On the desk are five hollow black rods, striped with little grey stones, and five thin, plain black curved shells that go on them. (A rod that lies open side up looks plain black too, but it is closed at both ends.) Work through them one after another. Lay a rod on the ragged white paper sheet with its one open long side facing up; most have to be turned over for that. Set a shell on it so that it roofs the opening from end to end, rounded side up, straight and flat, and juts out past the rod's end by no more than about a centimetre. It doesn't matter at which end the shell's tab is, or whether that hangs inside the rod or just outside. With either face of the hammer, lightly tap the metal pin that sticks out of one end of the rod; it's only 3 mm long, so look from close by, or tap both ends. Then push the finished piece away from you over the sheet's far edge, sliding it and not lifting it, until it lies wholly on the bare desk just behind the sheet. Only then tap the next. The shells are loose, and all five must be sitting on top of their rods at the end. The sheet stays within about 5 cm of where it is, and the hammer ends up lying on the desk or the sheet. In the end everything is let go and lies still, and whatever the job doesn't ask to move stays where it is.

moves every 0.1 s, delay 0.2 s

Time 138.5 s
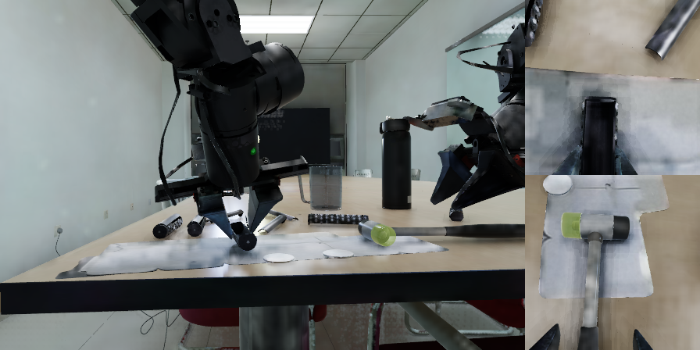C500 R559511360429570495492498600043 L491520355503581559597483518020

R500499494497500501500 L497503500
R500500494497500501500 L497503500
R500500494497500501500 L497503500
R500500494497500501500 L496503500
R500499494497500501500 L496503500
R500499494497500501500 L497503499
R500499494497500501500 L497503499
R499499494497501501500 L497503500
R499499494496501501500 L497503499
R500499496497500501500 L497503499
R500499496 L497503499
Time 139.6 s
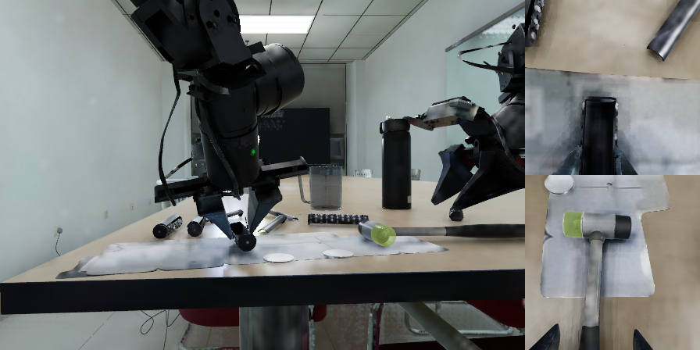C500 R559511360429570495491498600043 L491520355503581559597483519020

R499500496497500501500 L497503499
R499501496497501501500 L497503499
R499501496497501501500 L498503499
R499501496 L498502499
R499500496
